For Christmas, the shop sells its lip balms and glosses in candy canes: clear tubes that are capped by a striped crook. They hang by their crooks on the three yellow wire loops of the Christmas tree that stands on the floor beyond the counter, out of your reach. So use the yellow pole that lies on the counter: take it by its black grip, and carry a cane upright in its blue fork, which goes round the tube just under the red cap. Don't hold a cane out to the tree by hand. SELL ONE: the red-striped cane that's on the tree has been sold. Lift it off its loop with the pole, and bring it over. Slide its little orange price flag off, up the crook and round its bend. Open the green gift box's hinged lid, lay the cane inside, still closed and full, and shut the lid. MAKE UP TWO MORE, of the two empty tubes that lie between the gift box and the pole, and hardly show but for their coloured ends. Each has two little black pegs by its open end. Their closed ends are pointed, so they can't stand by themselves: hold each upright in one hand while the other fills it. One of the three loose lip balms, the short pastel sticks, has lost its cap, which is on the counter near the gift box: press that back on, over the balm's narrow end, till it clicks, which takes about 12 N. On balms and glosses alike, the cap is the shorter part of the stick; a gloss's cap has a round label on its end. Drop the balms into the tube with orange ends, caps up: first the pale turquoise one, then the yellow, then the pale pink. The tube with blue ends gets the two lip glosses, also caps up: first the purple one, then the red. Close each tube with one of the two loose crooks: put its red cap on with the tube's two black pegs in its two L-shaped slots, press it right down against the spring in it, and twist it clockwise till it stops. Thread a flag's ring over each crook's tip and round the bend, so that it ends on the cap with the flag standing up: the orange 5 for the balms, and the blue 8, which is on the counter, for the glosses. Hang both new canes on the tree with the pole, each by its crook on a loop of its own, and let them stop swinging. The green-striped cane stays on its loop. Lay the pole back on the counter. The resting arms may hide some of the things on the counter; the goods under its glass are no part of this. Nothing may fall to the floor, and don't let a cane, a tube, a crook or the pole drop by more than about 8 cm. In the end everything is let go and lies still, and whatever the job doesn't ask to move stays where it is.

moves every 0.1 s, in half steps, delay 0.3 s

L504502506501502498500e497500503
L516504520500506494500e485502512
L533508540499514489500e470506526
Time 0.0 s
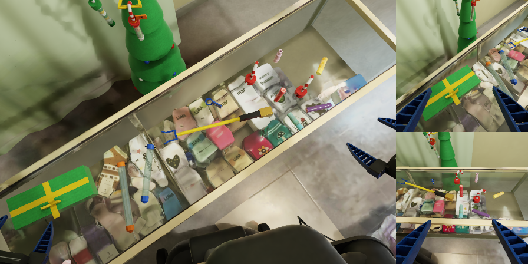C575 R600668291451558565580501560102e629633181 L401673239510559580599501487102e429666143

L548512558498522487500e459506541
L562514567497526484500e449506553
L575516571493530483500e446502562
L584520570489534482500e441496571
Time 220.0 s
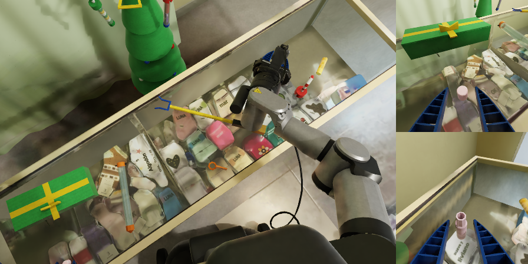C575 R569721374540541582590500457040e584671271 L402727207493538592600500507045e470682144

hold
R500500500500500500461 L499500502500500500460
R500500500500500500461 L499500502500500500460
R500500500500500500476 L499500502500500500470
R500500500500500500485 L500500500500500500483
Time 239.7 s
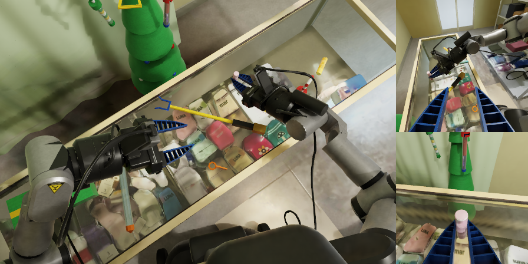C575 R529719352436541565572502570017e610674252 L493656286587538531534500406044e411666215

R496508499
R496508499
R497508497
R497512497
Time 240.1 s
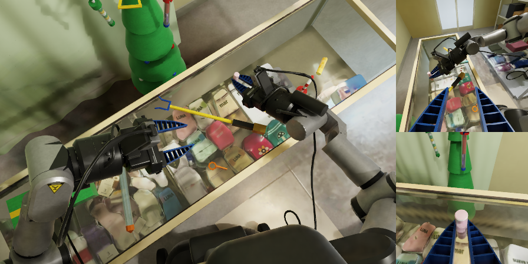C575 R529721352436542565572501569017e610674252 L493656286587538531534500406044e411666215

R500500500
R500500500500500500490
hold
hold
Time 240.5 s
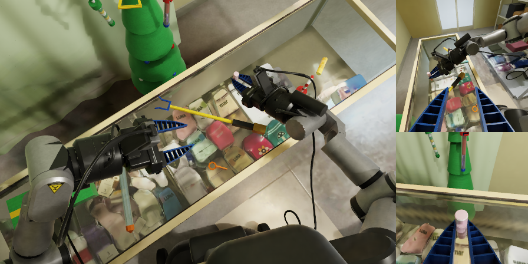C575 R529721353436541565572501570017e610674252 L493656286587538531534500406044e411666215

hold
hold
R498502499500500500525
R500502500500500500525
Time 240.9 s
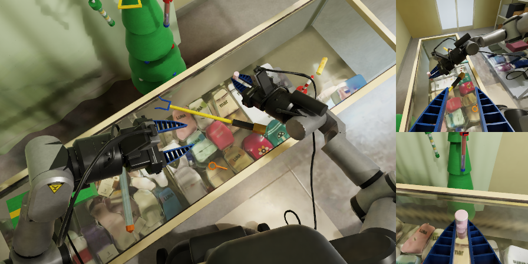C575 R529721353436541565572501569017e610674252 L493656286587538531534500406044e411666215

R501500498500500500519
hold
hold
hold
hold
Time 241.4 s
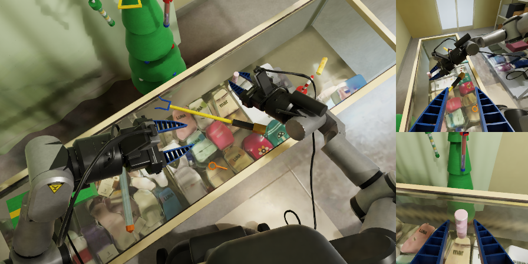C575 R529721353436541565572501569040e610674251 L493656286587538531534500406044e411666215

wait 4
R515484486
R531468470499500497500
R545456460492500493500
R551450456487502489500
R555448461483504482500
R552454463476502477500
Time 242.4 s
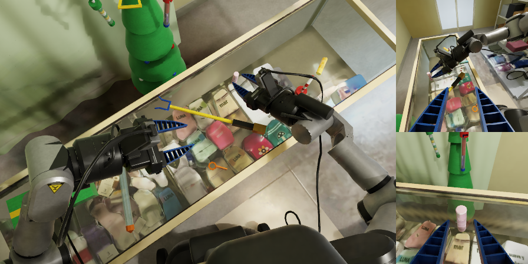C575 R534716347437545564572502569040e616671248 L493656286587538531534500406044e411666215

R551452466476502477500
R551450468477502475500
R549452468477502475500
R548450470476502477500
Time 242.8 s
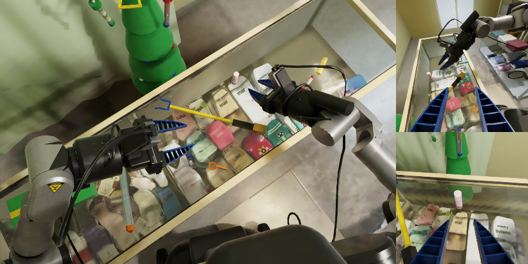C575 R546707338447564556575504566040e624660248 L493656286587538531534500406044e411666215

R542458476479502480500
R535464484484502484500
R518480491492502491500
R504492501
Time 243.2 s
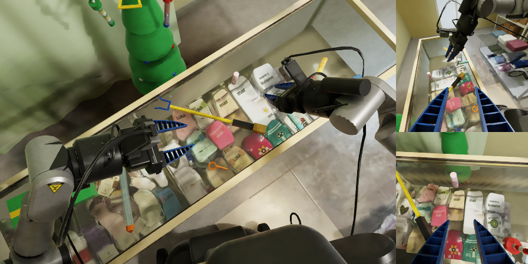C575 R556699331460581543576503564040e628647253 L493656286587538531534500406044e411666215

hold
hold
hold
hold
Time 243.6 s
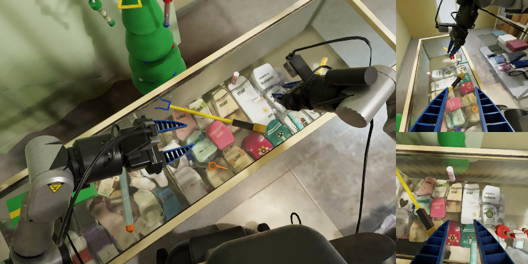C575 R559696330464584540577503563040e628643255 L493656286587538531534500406044e411666215

L500504500e500500500
L503514499493500502500e499496504
L508526496484498505500e496488507
L508538496478496510500e492482510
L506550494472494514500e491476514
L505562491467492517500e491472516
L499572489464488520500e489466515
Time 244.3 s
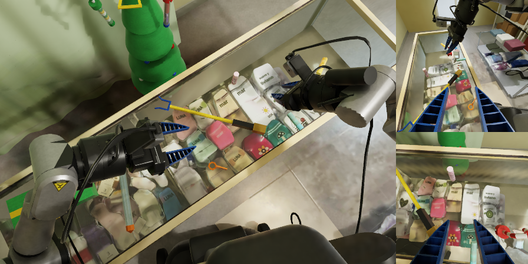C575 R559697330464584540577503563040e628643255 L495661285586543528535491407044e410664217

L489580488460484525500e489462515
L477584486460480527500e489460515
L465586484459476529500e487458513
L453588482460470531500e488454511
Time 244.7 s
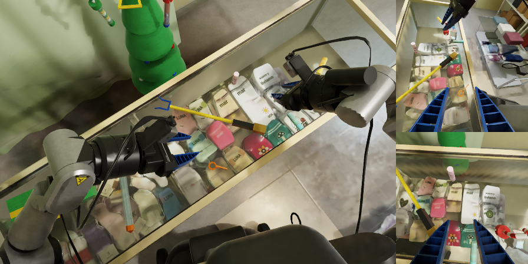C575 R559697330464584540577503563040e628643255 L495676283576562521546471416044e408658219

L440586484461466534500e489454509
L428582481463464534500e489454507
L418576481468460534500e489454503
L410570481472456535500e490456499
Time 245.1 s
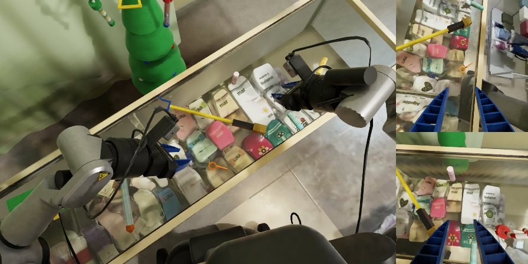C575 R559697330464584540577503563040e628643255 L486694279556582513570461440044e405649221

L403562481474454534500e491458497
L401550480479456533500e491460495
L401542480484458530500e492464493
L408534480487460527500e492468491
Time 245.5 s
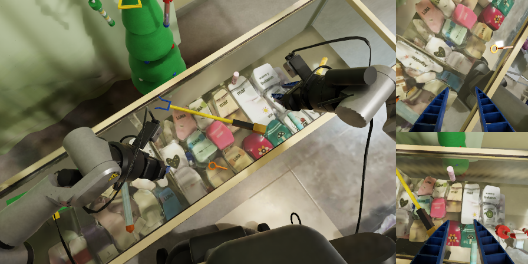C575 R559697330464584540577503563040e628643255 L468709274532595507592471475044e403640221

L414526480489464526500e494472492
L426518482491468520500e496476492
L440512484494474517500e496480492
L453508489498482514500e497486495
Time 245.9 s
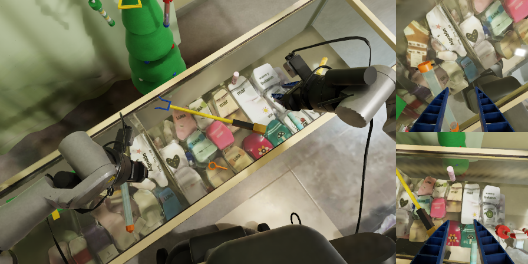C575 R559697330464584540577503563040e628643255 L449716270510599503599490506044e402634220

L475504494497490508500e499492496
L490502499e499496497
L496500501
hold
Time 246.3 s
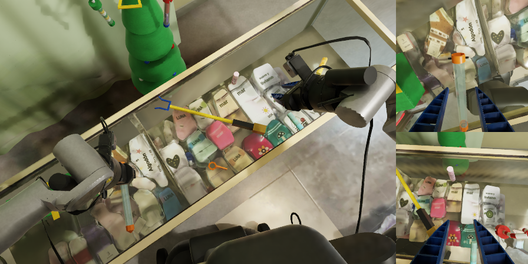C575 R559697330464584540577503563040e628643255 L440718267500600500598500521044e401630219

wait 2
R510514495495500496500e499500502
R535548478480504485500e492502512
R563582456463506471500e481502525
R581590440453506463500e474500534
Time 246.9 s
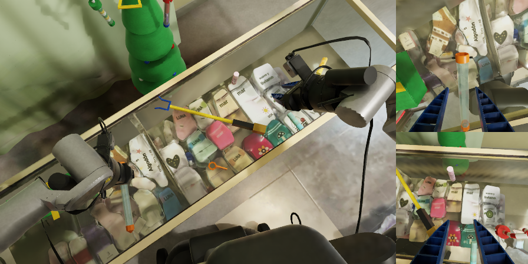C575 R559698330465585539577503563040e627643256 L439718267500600500598500521044e401630219

R588574432452506461500e474496535
R579548440461506464500e475494530
R551524462476502477500e483496520
R519508487490502492500e493498508
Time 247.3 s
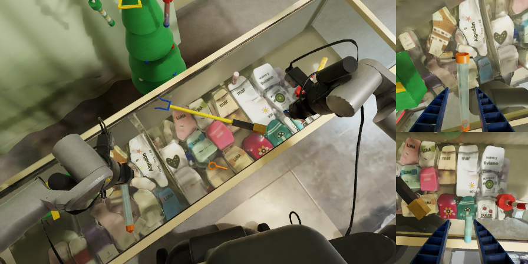C575 R576715317490599511581502559040e624643261 L439718267500600500598500521044e401630219

hold
hold
hold
hold
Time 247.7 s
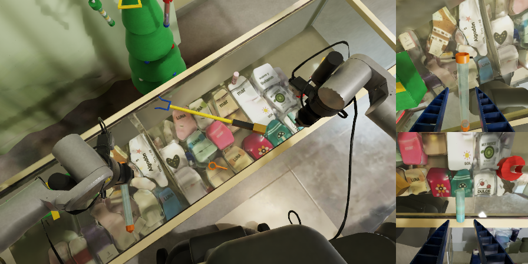C575 R583718313500600500582500557040e621642264 L439718267500600500598500521044e401630219

R498508499e498504499
R498526499e496512499
R499532497e496514499
R501518496e499508497
R501504498
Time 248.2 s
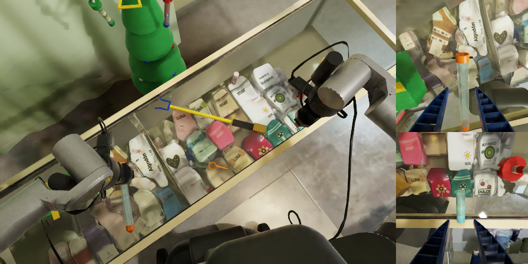C575 R582720313500600500582500557040e621643264 L439718267500600500598500521044e401630219

hold
hold
hold
L501508503e500504500
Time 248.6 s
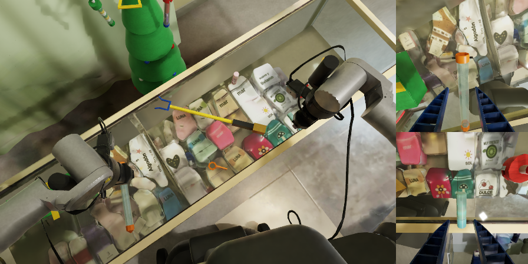C575 R582722312500600500582500557040e621644264 L439718267500600500598500521044e401630219

L501520503e501510503
L502524501e501512503
L501514498e500506500
L501504498
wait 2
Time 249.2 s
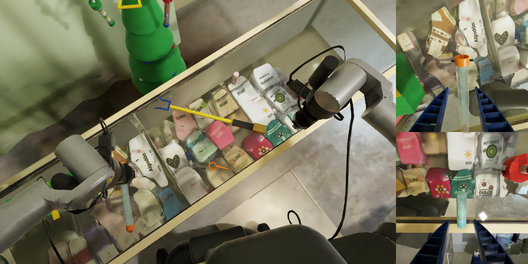C575 R582722312500600500582500557040e621644264 L439721267500600500598500521044e402631219

hold
R500502500 L502504501
R500506500 L502506501
R499506502 L500508500
R500508500 L500508500
R500506500 L500508500
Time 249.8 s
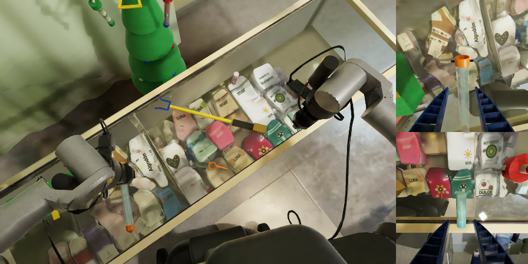C575 R582722313500600500582500557040e621644264 L439721267500600500598500521044e402632219

R501508498 L500508500e501490504
R501508498 L500508500e503488505
R501508498 L497504501
R501508498 L497504501
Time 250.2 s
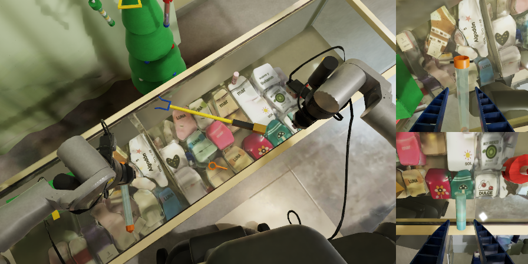C575 R582723313500600500582500557040e621645264 L440723267500600500598500521044e402632220

R501508498e499492504 L499506502
R501508498e499492504 L499506502
R502506501 L500508500
R500506500 L500508500
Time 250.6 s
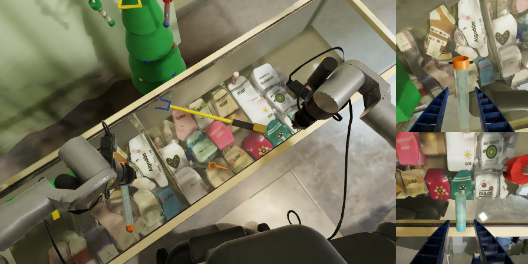C575 R582725313500600500582500557040e621645264 L439724267500600500598500521044e402631220

R500506500 L500508500
R500506500 L500508500
R501508498 L500508500
R501508498 L500508500e501492503
